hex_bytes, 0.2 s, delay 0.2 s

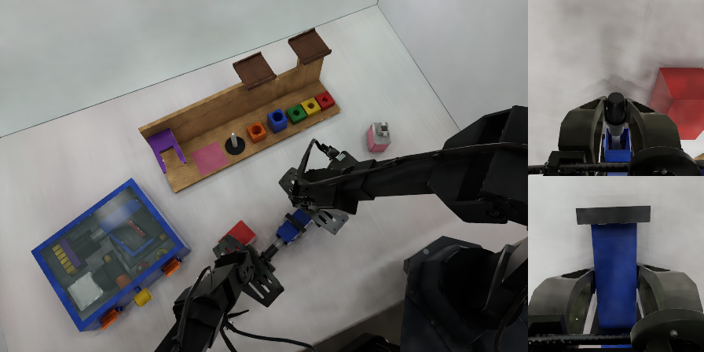R 101 735 201, 12 99 12, 69 1 -73, 37. L -15 738 81, 21 95 22, -71 0 70, 20. Camera 763, -1 94 35, 100 1 0

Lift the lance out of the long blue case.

802804800800800800FFF8908067D1800800800FFF
